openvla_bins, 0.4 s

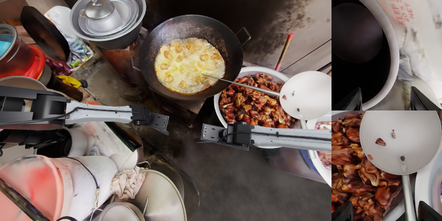R 715 69 394, 22 -45 87, 97 19 -15, 64. L -549 147 547, 6 35 94, 94 -35 7, 49. Camera 798, -12 -29 -95

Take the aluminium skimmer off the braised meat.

144 156 145 133 128 126 148 128 128 128 128 128 129 127
